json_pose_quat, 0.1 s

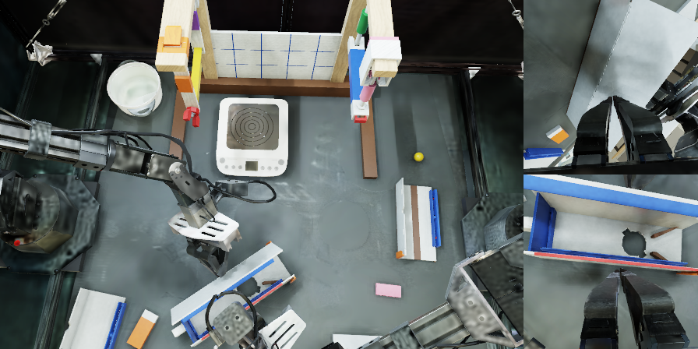R -165 46 47, 50 34 -79, 69 -71 14, 0. L -88 104 87, -59 -36 -72, -30 -74 61, 0. Camera -183 23 836, 36 2 -93, 5 -100 0
{"right": {"position": [-0.165, 0.046, 0.047], "rotation": [0.058, -0.869, -0.377, -0.315], "gripper": 0.000}, "left": {"position": [-0.088, 0.104, 0.087], "rotation": [0.269, 0.896, -0.242, -0.256], "gripper": 0.000}}

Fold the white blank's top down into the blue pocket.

{"left": {"position": [-0.097, 0.096, 0.094], "rotation": [0.276, 0.896, -0.244, -0.249]}}
